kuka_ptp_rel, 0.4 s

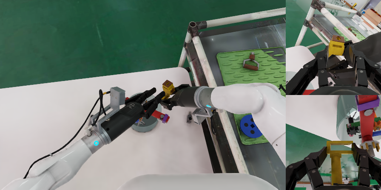R joints 99 -64 -88 50 102 48 58, 591 -85 199, 35 42 -83, -73 68 4, 47. L joints -56 57 64 -78 -14 11 27, 562 -50 306, 67 -72 -18, -55 -65 53, 40. Camera 235 -3 1037, 40 1 -92, 2 -100 0

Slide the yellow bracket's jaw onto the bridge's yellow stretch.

R: GRIP(1.3)
L: PTP_REL {A1 0.52, A2 1.89, A3 -1.47, A4 2.26, A5 4.55, A6 0.82, A7 5.48}
L: GRIP(39.6)
